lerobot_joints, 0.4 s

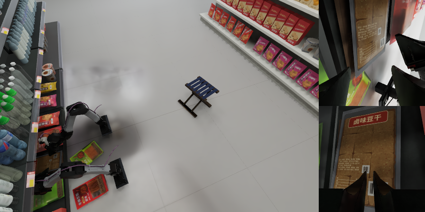R joints 19 105 51 28 11 30, 467 -106 79, 90 10 -42, -7 -93 -37, 10. L joints -6 133 100 -24 53 -29, 482 48 77, 24 -83 -50, -4 -52 85, 63. Camera -166 713 1386, -25 -54 -80, -91 42 0
{"right_j1.pos": 19.2, "right_j2.pos": 104.7, "right_j3.pos": 51.5, "right_j4.pos": 27.5, "right_j5.pos": 11.4, "right_j6.pos": 29.5, "right_grip.pos": 11, "left_j1.pos": -6.3, "left_j2.pos": 132.8, "left_j3.pos": 100.2, "left_j4.pos": -23.7, "left_j5.pos": 53.2, "left_j6.pos": -29.2, "left_grip.pos": 72}

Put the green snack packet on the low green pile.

{"right_j1.pos": 16.1, "right_j2.pos": 100.4, "right_j3.pos": 51.1, "right_j4.pos": 19.4, "right_j5.pos": 2.7, "right_j6.pos": 28.2, "right_grip.pos": 12, "left_j1.pos": -8.1, "left_j2.pos": 125.8, "left_j3.pos": 92.5, "left_j4.pos": -24.0, "left_j5.pos": 46.7, "left_j6.pos": -30.6, "left_grip.pos": 60}
